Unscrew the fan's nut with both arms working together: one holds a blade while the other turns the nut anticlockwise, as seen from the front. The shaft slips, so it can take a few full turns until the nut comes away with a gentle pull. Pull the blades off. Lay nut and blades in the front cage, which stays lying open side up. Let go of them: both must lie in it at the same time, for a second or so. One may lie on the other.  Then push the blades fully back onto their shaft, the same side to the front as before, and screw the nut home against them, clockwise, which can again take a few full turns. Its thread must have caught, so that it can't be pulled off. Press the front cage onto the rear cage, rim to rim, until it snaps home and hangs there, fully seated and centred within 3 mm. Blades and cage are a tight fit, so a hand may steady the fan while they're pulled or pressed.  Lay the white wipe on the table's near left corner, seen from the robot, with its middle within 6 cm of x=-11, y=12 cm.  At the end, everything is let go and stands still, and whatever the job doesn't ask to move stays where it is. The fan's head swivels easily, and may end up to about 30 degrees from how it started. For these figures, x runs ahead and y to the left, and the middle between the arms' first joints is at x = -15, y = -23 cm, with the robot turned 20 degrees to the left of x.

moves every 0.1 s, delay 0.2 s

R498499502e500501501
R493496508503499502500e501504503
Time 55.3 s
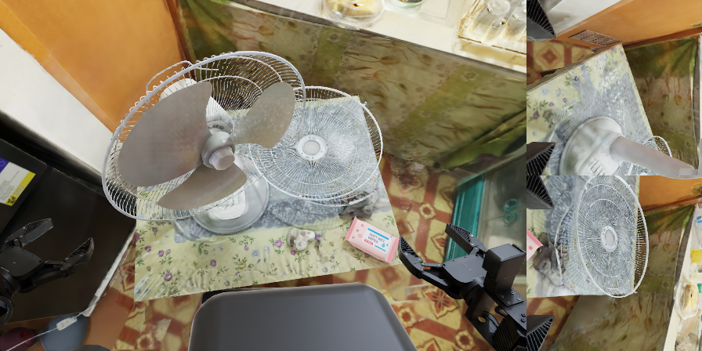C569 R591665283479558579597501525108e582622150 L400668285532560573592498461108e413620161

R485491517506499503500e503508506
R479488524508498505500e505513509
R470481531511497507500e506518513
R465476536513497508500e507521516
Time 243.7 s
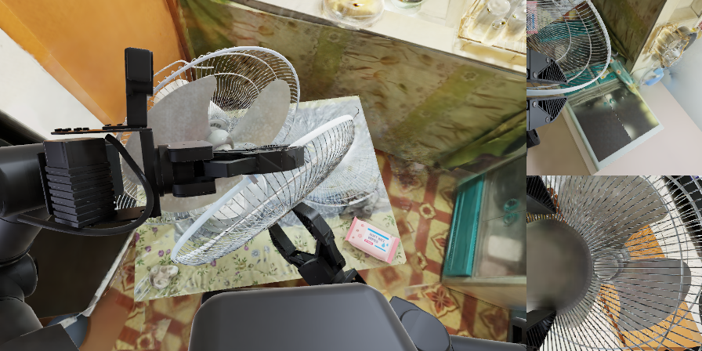C569 R511641288440489580539410517101e627628214 L516590292593529523536422450016e396622254

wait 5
L500501499500500501530
L500501499500500501530
L500500501500500500525
R500498500 L499500504500499500510
R500498500 L499500504
L499500503
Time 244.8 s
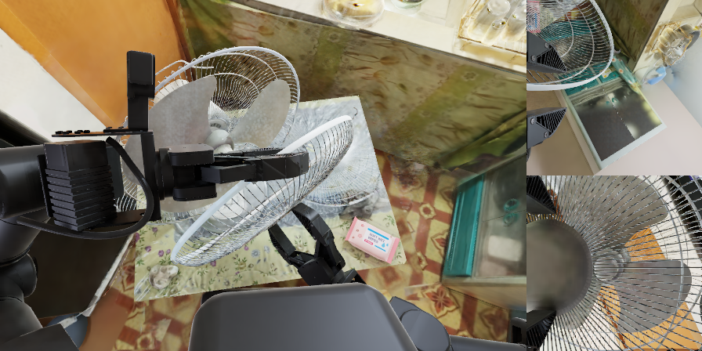C569 R511641288440490579539410518101e627628214 L516590291593529522536422449044e396622254

L499499502
hold
L495498500
L491497498
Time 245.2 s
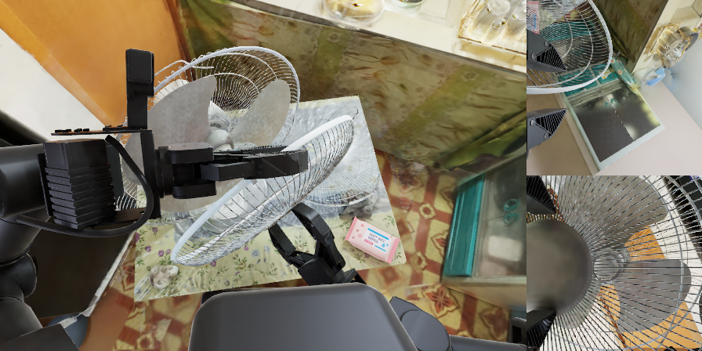C569 R511641288440490580539410517101e627628214 L516590291593529522537422450045e396622254

L488496498
L487495498
L487495499
L488495499
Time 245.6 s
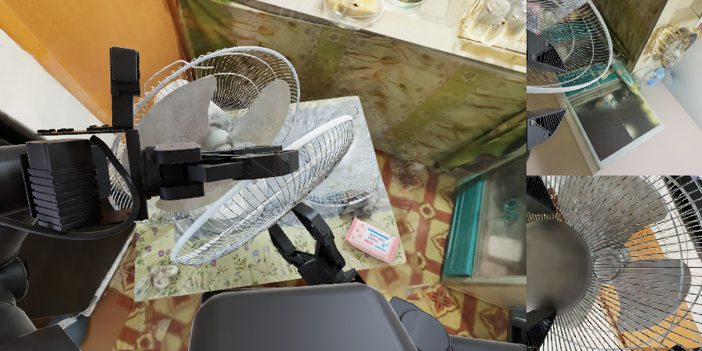C569 R511641288440489580539410517101e627628214 L511588290593529522537422450045e393619251

L490492501502498500500e489488491
L491490503503497500500e489486493
L492489502503497501500
L493488502502498500500
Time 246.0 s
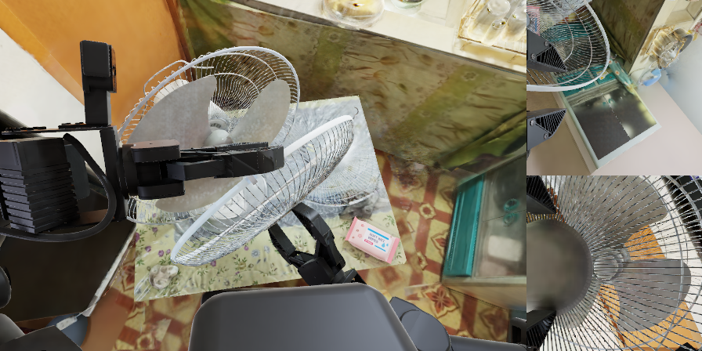C569 R511641288440489580539410517101e627628214 L507585291592529525538423449045e390617248

L493487502503498500500
L495487505503497500500
L497487507503497500500
L499487507504497500500e496488502
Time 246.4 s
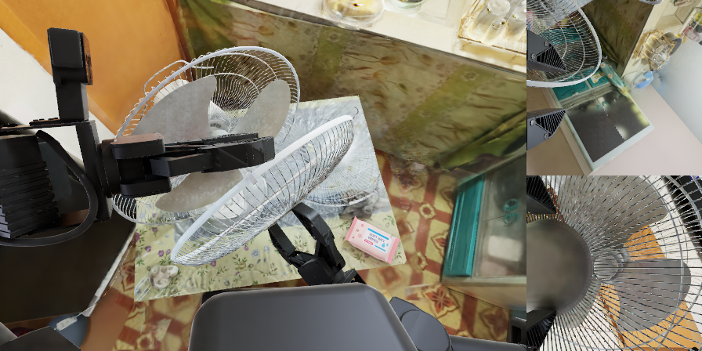C569 R511641288440489580539410517101e627628214 L505580292591528530540425448045e388613248

L499487508504497500500e496488502
L499488507504497500500
L499488508503496500500
L499487508503496500500
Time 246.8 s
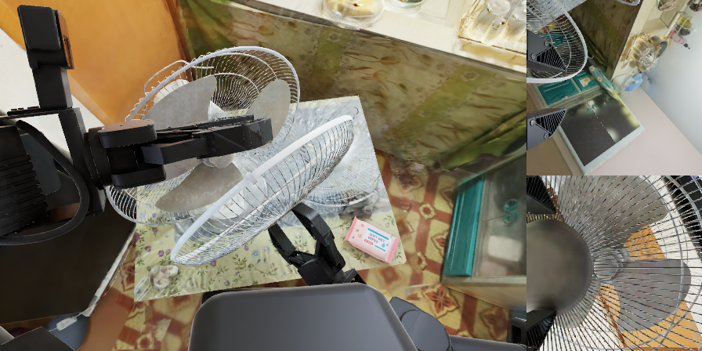C569 R511641288440489580539410517101e627628214 L504575296590526535542428446045e387609249

L501492503
L500493504503499500500
L499492508503498500500
L498490510503497500500
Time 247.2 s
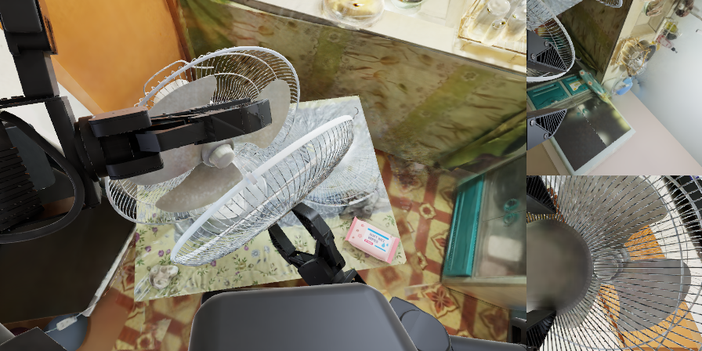C569 R511641288440489580539410517101e627628214 L503571298588525540545430445045e387607251

L499489510504497500500
L499489510504497500500
L498489509504497500500
L498489510504497500500
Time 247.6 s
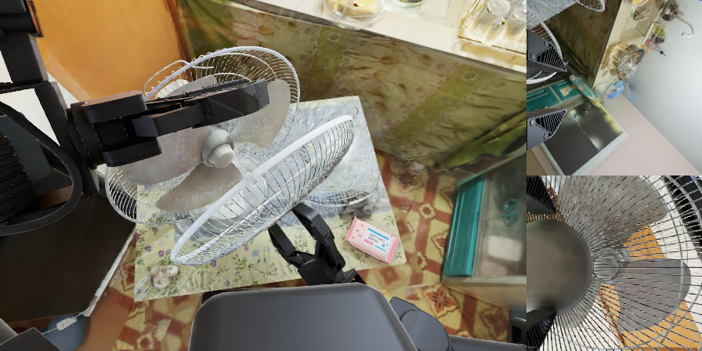C569 R511641288440489580539410517101e627628214 L502566303586523546549433443045e388606253

L499491507502498500500
Re499501495 L498494508502498500500
Re499501495 L496495510503498500500
L495495512503498500500
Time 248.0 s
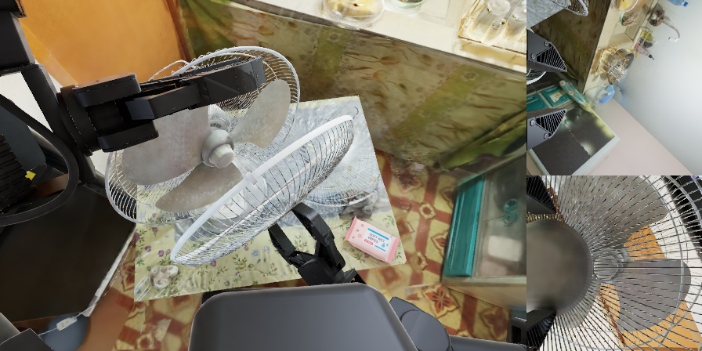C569 R511641288440489580539410517101e627628213 L501564307584522550551436443045e389605255

L494495512503498499500
L494495512503499499500
L494496512503498500500
L494495512503498500500
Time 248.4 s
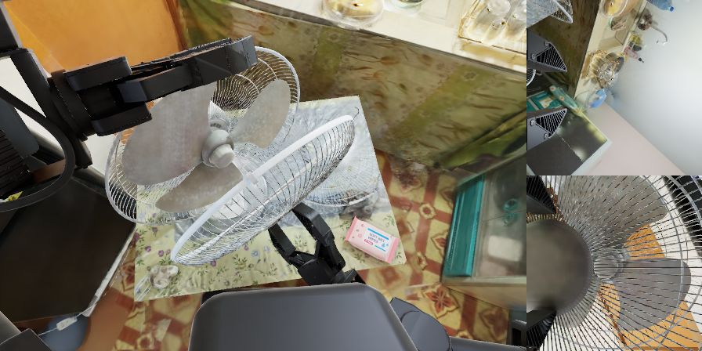C569 R511641288440489580539410517101e626628213 L498562312582519554552438441045e389605255

L497496507
L496499507501499500500
L494502509502499500500
L492503511
